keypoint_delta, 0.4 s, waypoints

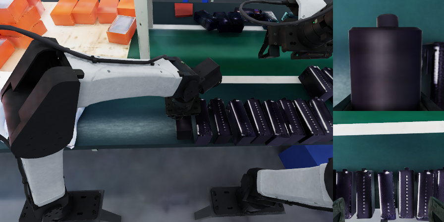R 285 260 356, -3 88 48, 100 2 2, 82. L 68 483 340, 9 92 38, 99 -11 5, 48. Camera 563, 3 82 57, 100 -3 0

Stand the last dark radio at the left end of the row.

R498499498498503493507502493 L496517496432512488521497493
